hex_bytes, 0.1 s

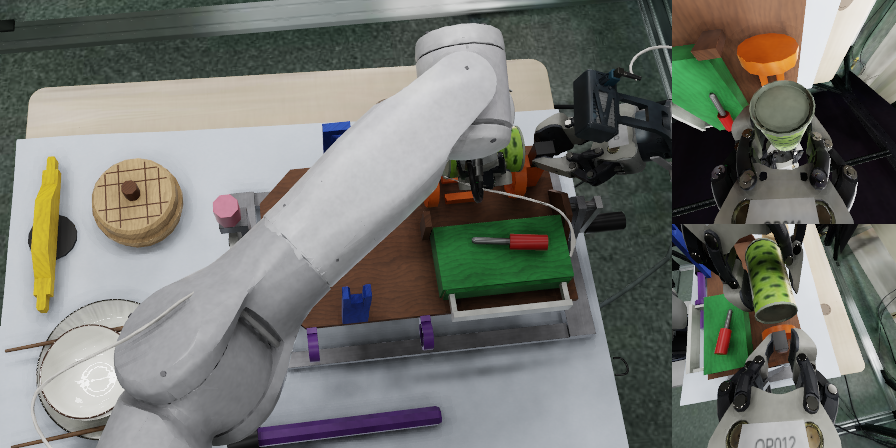R 238 816 417, -84 54 9, 11 0 99, 21. L 168 810 413, 23 94 24, -10 -22 97, 57. Camera 1014, 0 93 37, 100 0 0

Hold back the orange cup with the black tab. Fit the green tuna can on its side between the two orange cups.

8038007FC800800800FFF80380C8077F07FC7E9DEF
